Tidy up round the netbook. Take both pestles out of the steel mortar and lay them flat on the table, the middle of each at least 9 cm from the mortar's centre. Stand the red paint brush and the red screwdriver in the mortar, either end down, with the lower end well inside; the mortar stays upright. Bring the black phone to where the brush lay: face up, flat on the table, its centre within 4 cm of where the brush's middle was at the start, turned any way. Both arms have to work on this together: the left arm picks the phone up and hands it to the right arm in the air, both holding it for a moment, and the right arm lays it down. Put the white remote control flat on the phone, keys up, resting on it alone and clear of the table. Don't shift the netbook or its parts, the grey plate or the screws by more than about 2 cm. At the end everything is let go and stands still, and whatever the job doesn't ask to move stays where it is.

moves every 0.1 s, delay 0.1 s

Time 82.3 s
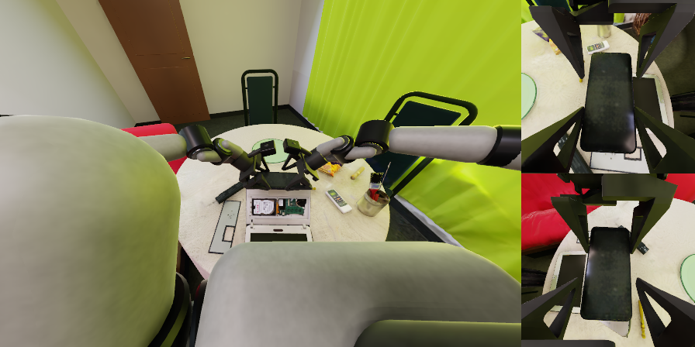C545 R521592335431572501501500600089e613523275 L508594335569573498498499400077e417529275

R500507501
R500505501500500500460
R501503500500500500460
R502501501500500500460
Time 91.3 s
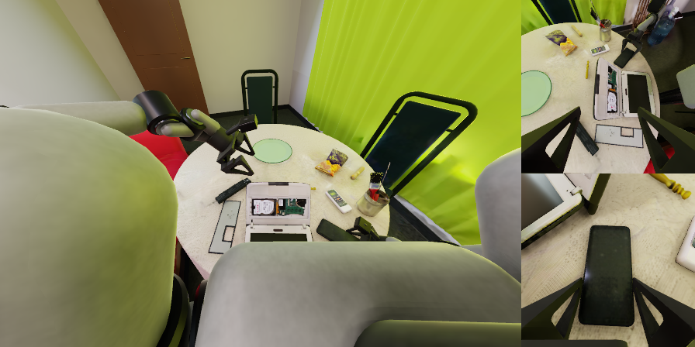C545 R582648304444573540559500581077e620533257 L496575336568573499499500400089e415515263

R500500500500500500513
R500500500500500500513
hold
hold
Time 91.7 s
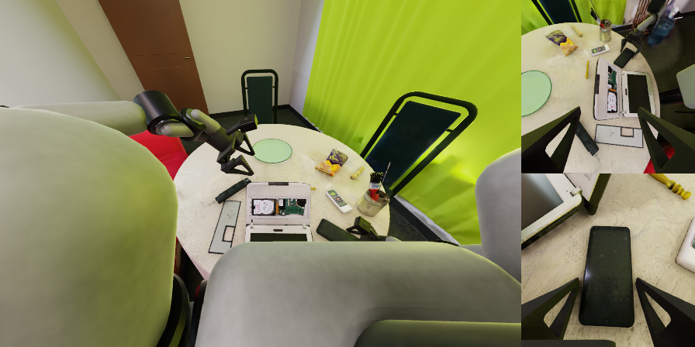C545 R582648305444572540559500581089e620533257 L496575336568573499499500400089e415515263

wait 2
R501491500
R501482500
R501470503499500499485
R501463505499502499485
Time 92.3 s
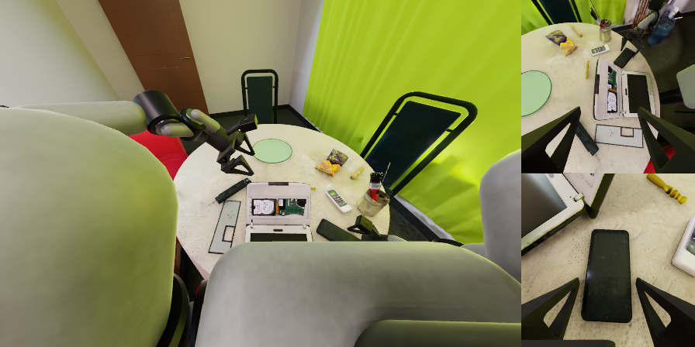C545 R582643305444573539558501581083e620529255 L496575336568573499499500400089e415515263

R500473517495506496491
R500488526491509492500
R494493533490510492500
R489493536490509492500
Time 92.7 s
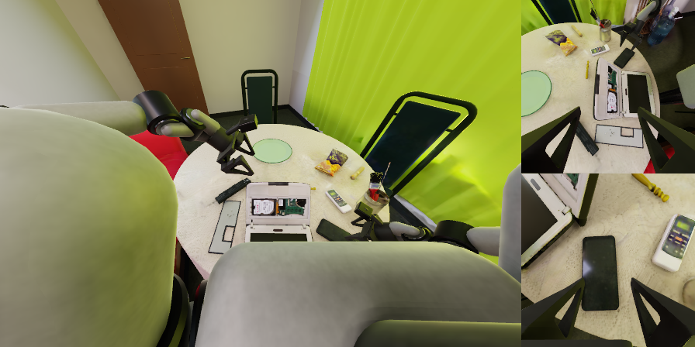C545 R584637312457583536568504573073e619522254 L496575336568573499499500400089e415515263

R490496535490510492500
R490496535490510492500
R491497533489509492500
R492497533489509492500
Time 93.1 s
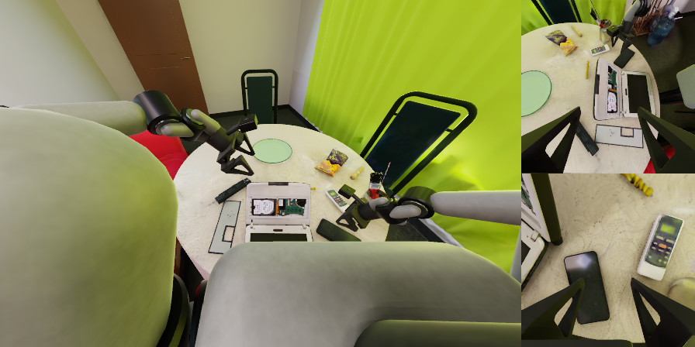C545 R582636324471591528578506563073e618525261 L496575336568573499499500400089e415515263

R501497534490510491500
R503498532489510492500
R507498531490509493500
R507498527491508494500
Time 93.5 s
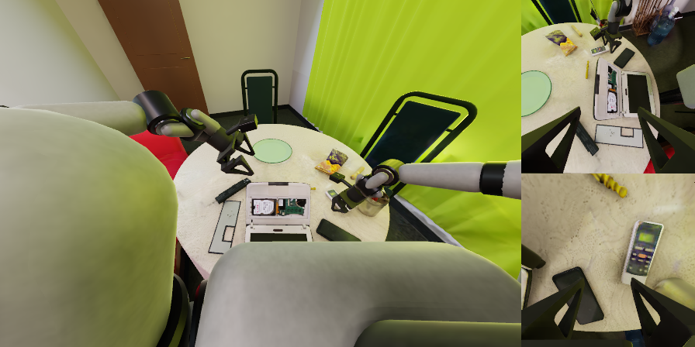C545 R585636338487598514588505548073e614531275 L496575336568573499499500400089e415515263

R506499520493506495500
R505499516495505496500
R505499512496504497500
R505499511497503497500
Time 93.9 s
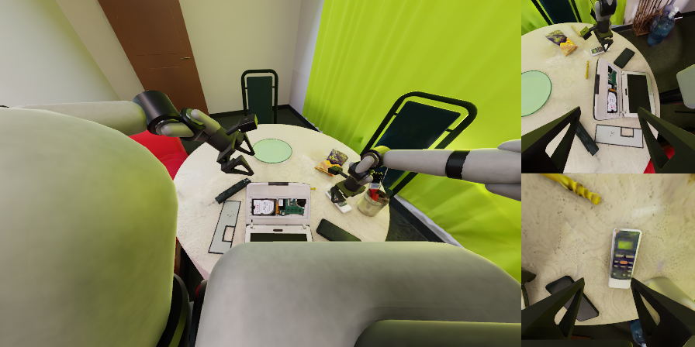C545 R589636344495600506592502540073e610534283 L496575336568573499499500400089e415515263

R503499509497502498500
R502499507498502499500
R501498506498501499500
R502499505498501499500
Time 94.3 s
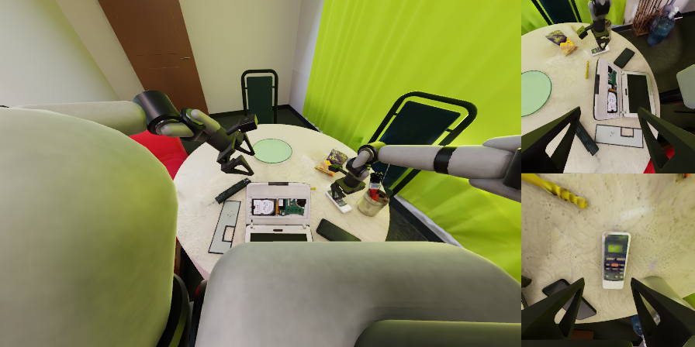C545 R591636347498600503593501538073e608536286 L496575336568573499499500400089e415515263

R501499506499501500500
R501498506499501500500
R502499505498501499500
R500499504
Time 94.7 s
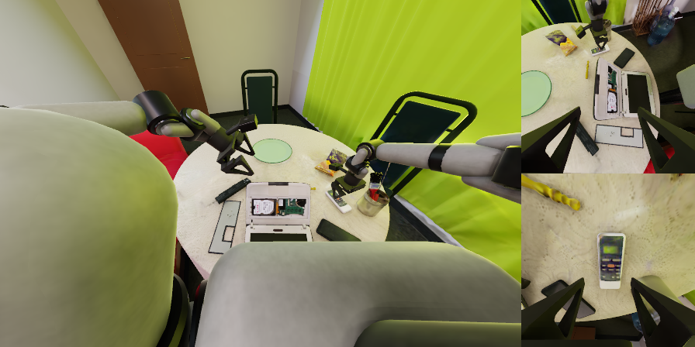C545 R593635349500600500593500535073e606537288 L496575336568573499499500400089e415515263

R498499502
R498499500
R498499500
R499499500
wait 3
R501512500500500500493
R504525500501500500493
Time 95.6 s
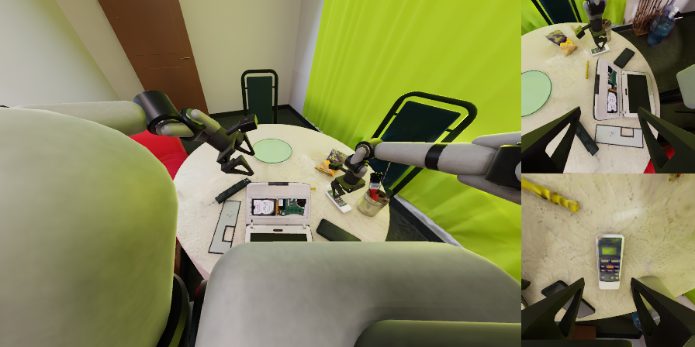C545 R593636350500600500593500536071e605538289 L496575336568573499499500400089e415515263

R501532499500500501495
R499534495
R497524498
R496515499
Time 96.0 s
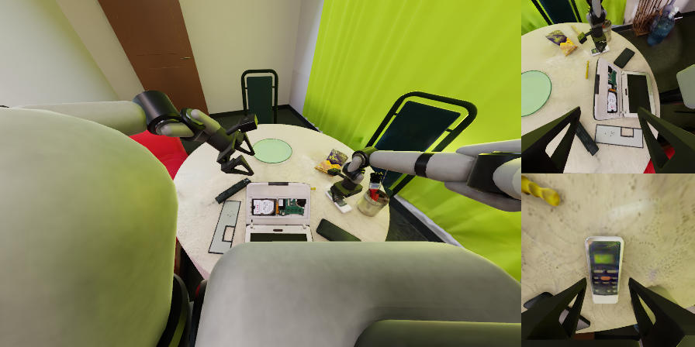C545 R594647349500600500593500536066e604543290 L496575336568573499499500400089e415515263

R497507500501500501460
R498504500501500501460
R499503500500500500460
R499503500500500500460
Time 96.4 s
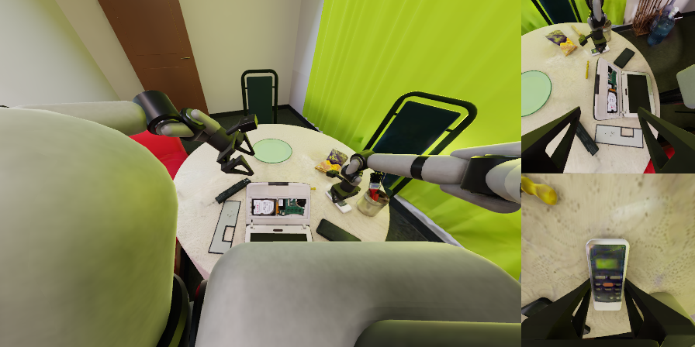C545 R593648349500600500593500536048e603544291 L496575336568573499499500400089e415515263

R499503499500500500460
R499503499500500500460
R499497499
R499491499
R501482499
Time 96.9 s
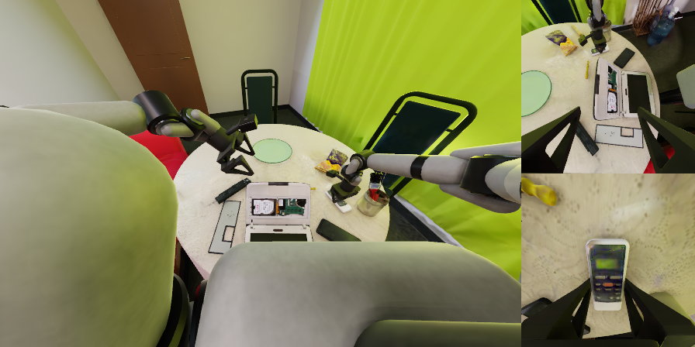C545 R592647349499600500593501536048e603543290 L496575336568573499499500400089e415515263

R502474500
R506465503
R505461502
R504474501
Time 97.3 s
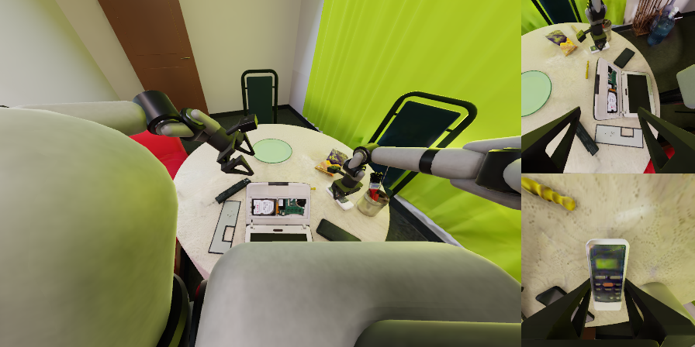C545 R592637349498600500593502536048e605539289 L496575336568573499499500400089e415515263

R504488501
R504497499
R503498498
R503498498
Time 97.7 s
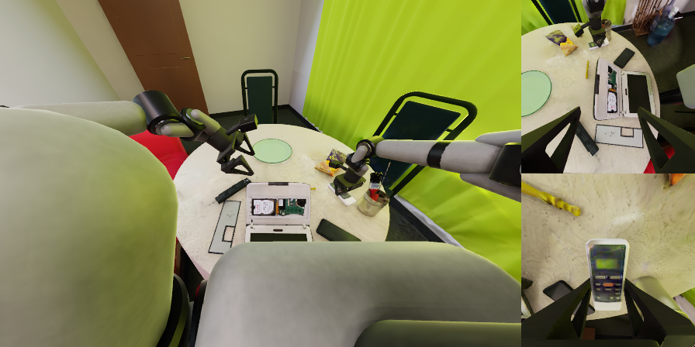C545 R592634350499600501593501536048e606536288 L496575336568573499499500400089e415515263

R503498498
R502499499
R502499499
hold
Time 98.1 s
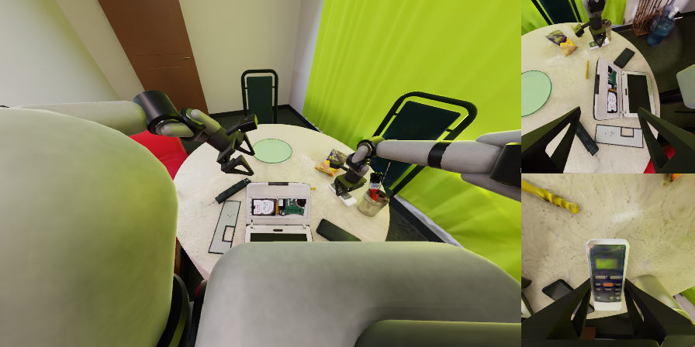C545 R593634350499600501593500536048e606536288 L496575336568573499499500400089e415515263

hold
hold
hold
R494501486500494500490
R489502472500489500490
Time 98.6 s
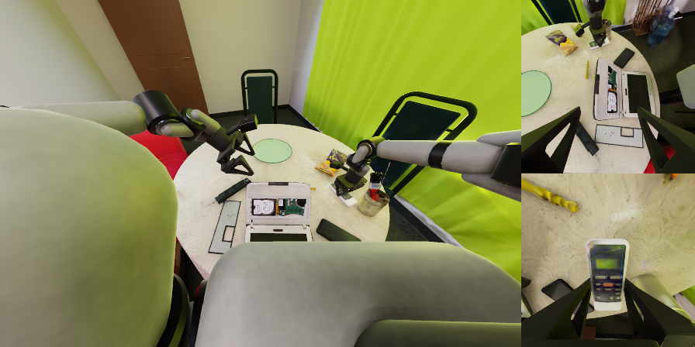C545 R592634347499600500592501538048e607535286 L496575336568573499499500400089e415515263

R489503468501487500490
R493501471502488500490
R492500472502487500490
R490501471501487500490
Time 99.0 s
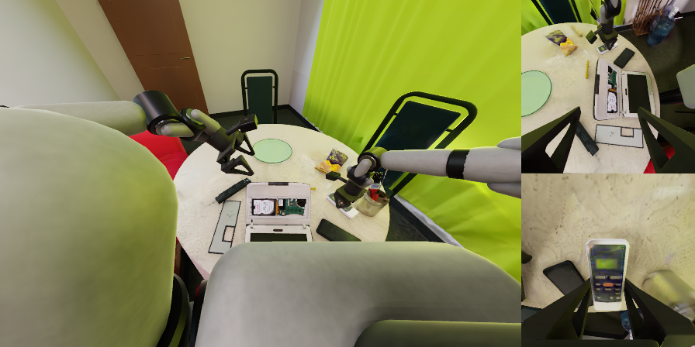C545 R587636333499600499583501555048e611531280 L496575336568573499499500400089e415515263

R489501471501487500490
R488501471502487500490
R488501471501487501490
R490502473501488500490
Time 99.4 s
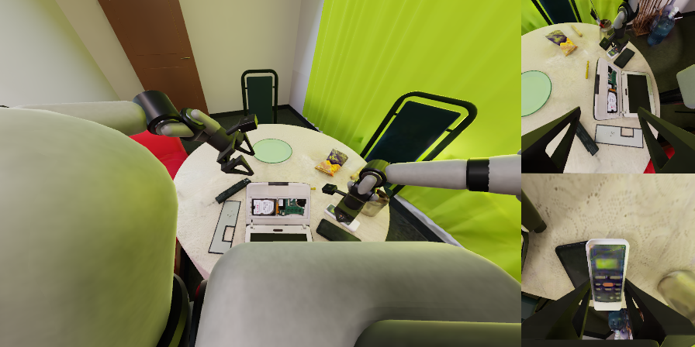C545 R581637319499600499571501570048e613528275 L496575336568573499499500400089e415515263

R491502478502490500490
R491503481502492501490
R494502487501493500490
R498506494501496500490
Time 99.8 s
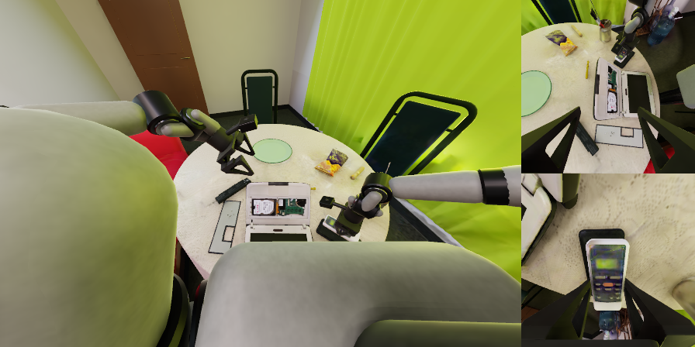C545 R578639309499600499562501578048e614527272 L496575336568573499499500400089e415515263

R498509499
R498510500501498500490
R499510498
R497509500
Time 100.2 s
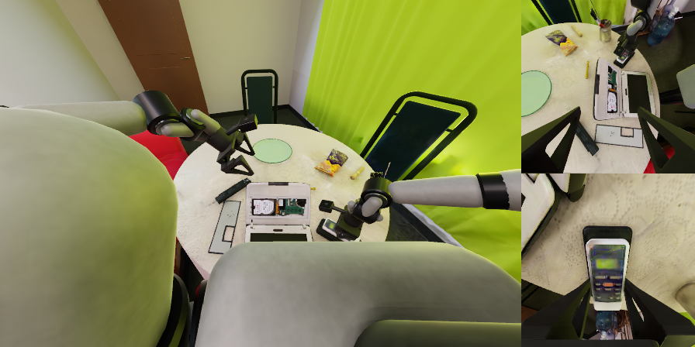C545 R578641308500600499561501579048e614528272 L496575336568573499499500400089e415515263

R497507501
R498506501
R499507502
R499508502
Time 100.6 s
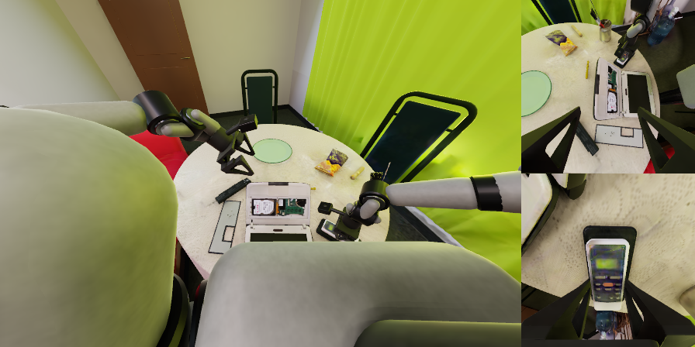C545 R578643308500600499561501579048e614530273 L496575336568573499499500400089e415515263

R498507502
R498504502
R499503502e502505498
R499502503e502504498
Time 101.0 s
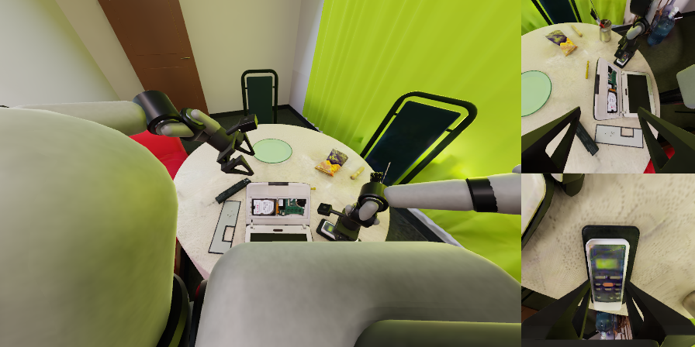C545 R577645309500600500560500580048e614531273 L496575336568573499499500400089e415515263

hold
R500501498
R500501498
hold
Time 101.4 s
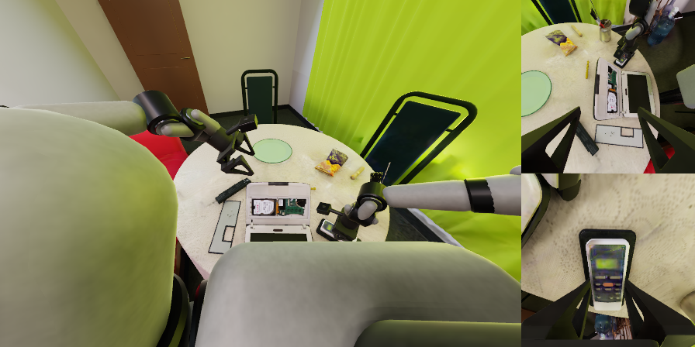C545 R577645309500600500560500580048e614532273 L496575336568573499499500400089e415515263

hold
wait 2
R500500500500500501524
R500500500500500501524
R500500500500500500523
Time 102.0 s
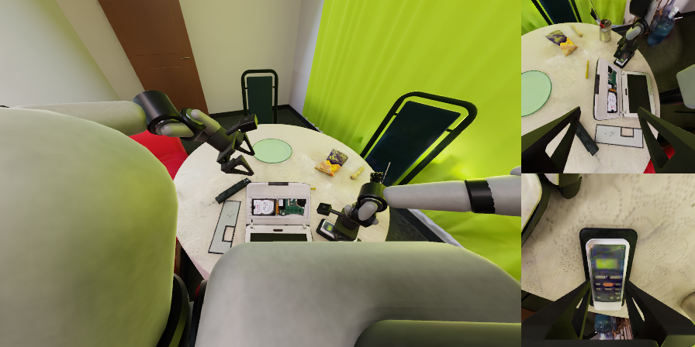C545 R578645309500600500560500580066e614532273 L496575336568573499499500400089e415515263

R499500501501500500506
hold
hold
hold
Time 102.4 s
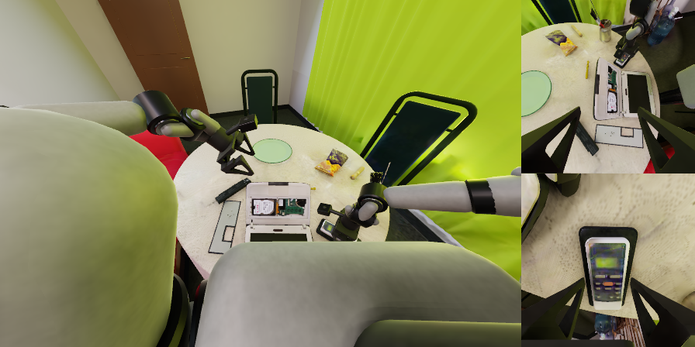C545 R578645309500600500560500580071e614531273 L496575336568573499499500400089e415515263

R499492501
R499485500
R501474501
R505467501
R504460501
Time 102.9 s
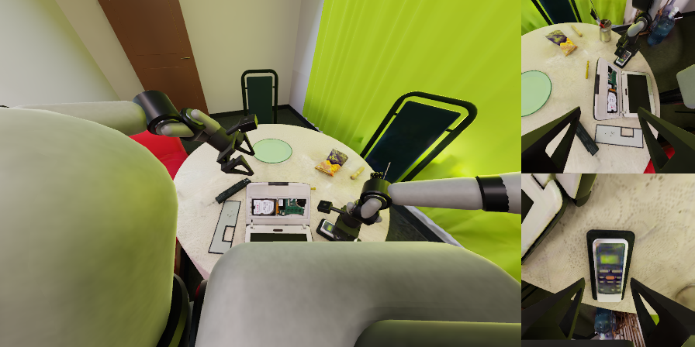C545 R576637309499600501560500580071e615526270 L496575336568573499499500400089e415515263

R504457500
R504456500
R504456501
R504473501
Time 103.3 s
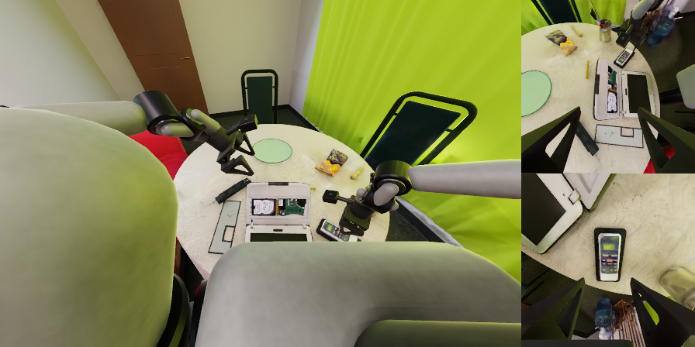C545 R576621308499600500560501580071e615518264 L496575336568573499499500400089e415515263

R504489502
R503499499
R503500498
R503500498
R502500498
R502500499
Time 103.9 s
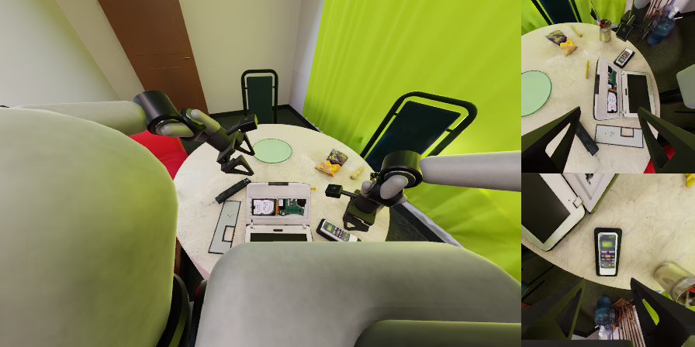C545 R577618309499600501560499580071e615515261 L496575336568573499499500400089e415515263

hold
hold
hold
hold
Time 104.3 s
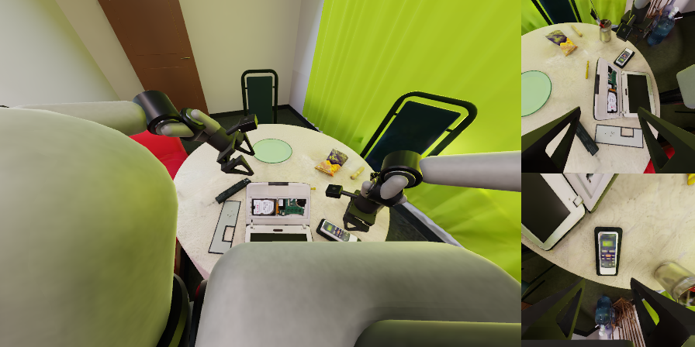C545 R577618309499600501560500580071e615515261 L496575336568573499499500400089e415515263

hold
hold
hold
hold
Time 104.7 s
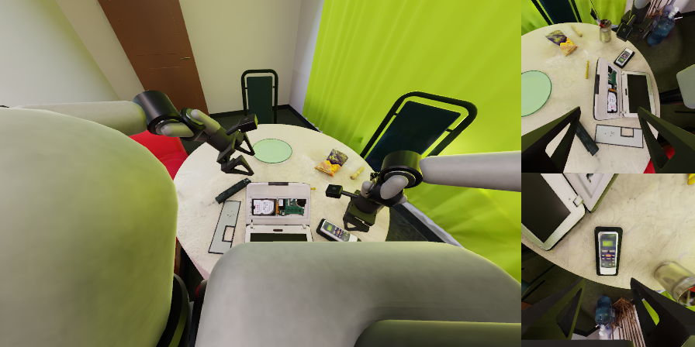C545 R577618309499600501560500580071e615515261 L496575336568573499499500400089e415515263

hold
hold
hold
hold
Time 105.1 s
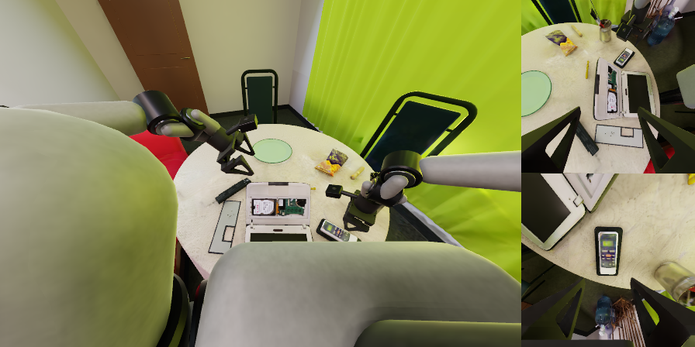C545 R577618309499600501560500580071e615515261 L496575336568573499499500400089e415515263

done
